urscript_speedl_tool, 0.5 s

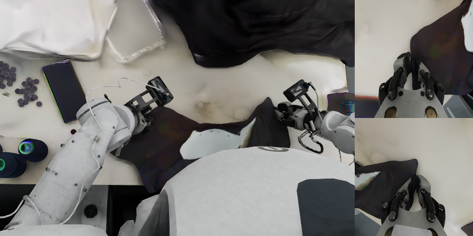R 562 841 192, -34 86 38, 83 9 55, 10. L 137 841 156, 50 83 26, 57 -9 -81, 10. Camera 858, 26 95 18, 96 -26 0

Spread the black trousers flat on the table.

speedl(in_tool([0.017, 0.008, -0.020, 0.00, 0.01, -0.01]), a=5) # right
rq_move(255) # right
speedl(in_tool([0.023, -0.007, -0.019, 0.01, 0.01, 0.01]), a=5) # left
rq_move(255) # left
